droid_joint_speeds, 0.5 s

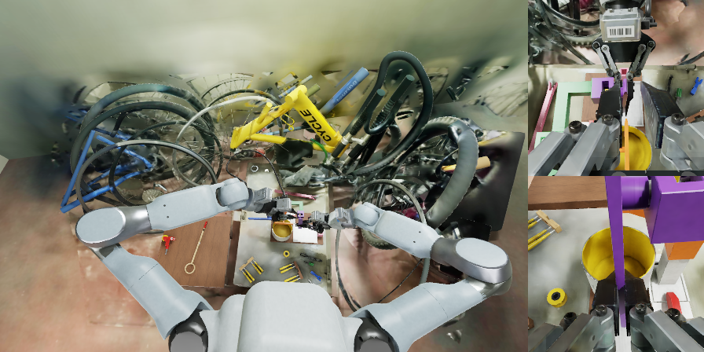R joints -131 -32 63 105 64 14 -36, 381 -86 135, 1 82 -57, 100 -1 1, 5. L joints 126 43 -90 -116 -82 22 28, 377 -64 279, 2 -74 -68, -100 0 -2, 17. Camera 79 34 1187, 46 3 -89, 5 -100 -1

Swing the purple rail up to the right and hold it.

[0.07, 0.03, -0.03, 0.01, -0.03, -0.07, -0.05, 0.97, 0.00, 0.00, 0.00, 0.00, 0.00, 0.00, 0.00, 0.83]
